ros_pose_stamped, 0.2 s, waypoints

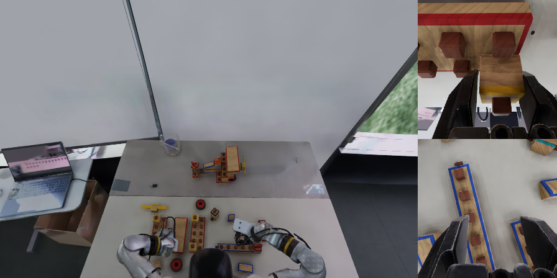R 224 -129 101, 16 47 -87, 95 -31 1, 45. L 211 261 32, 3 51 -86, -100 5 0, 31. Camera -67 -1 1086, 65 -1 -76, -3 -100 -2
right_pose: {position: {x: 0.2236, y: -0.1292, z: 0.1013}, orientation: {x: -0.782, y: -0.569, z: -0.208, w: 0.147}}
right_gripper: {position: 0.0450}
left_pose: {position: {x: 0.2115, y: 0.2615, z: 0.0316}, orientation: {x: -0.664, y: 0.700, z: 0.180, w: 0.191}}
left_gripper: {position: 0.0313}

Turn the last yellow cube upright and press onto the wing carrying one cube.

right_pose: {position: {x: 0.2236, y: -0.1293, z: 0.1013}, orientation: {x: -0.782, y: -0.569, z: -0.208, w: 0.147}}
right_gripper: {position: 0.0462}
left_pose: {position: {x: 0.2133, y: 0.2616, z: 0.0327}, orientation: {x: -0.666, y: 0.697, z: 0.178, w: 0.195}}
left_gripper: {position: 0.0000}
